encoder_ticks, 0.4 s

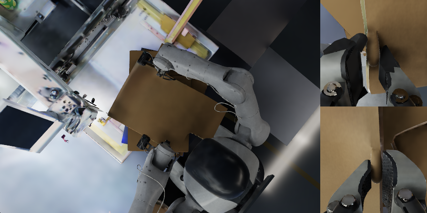R joints -123 79 106 -73 75 2 67, 493 -211 165, -1 10 -99, 18 -98 -10, 9. L joints -66 -59 37 -130 -116 54 -12, 246 76 162, 2 -11 -99, 17 -98 11, 9. Camera 349 -16 1540, 3 -4 -100, -77 -64 0
643,2946,3254,1216,2899,2073,2816,9,1293,1377,2465,566,723,2665,1916,9

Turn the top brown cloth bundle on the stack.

602,2947,3253,1193,2891,2070,2760,0,1290,1302,2541,542,689,2554,1969,0
